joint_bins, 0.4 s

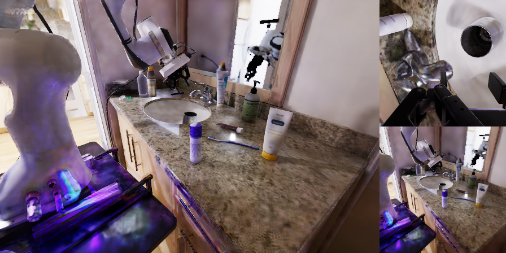R joints 39 11 -32 -136 -51 174 -5, 601 114 113, 54 -10 -84, -74 42 -53, 58. Camera -20 -506 325, 66 60 -45, 68 -73 2

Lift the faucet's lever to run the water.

134 165 109 167 102 145 136 167
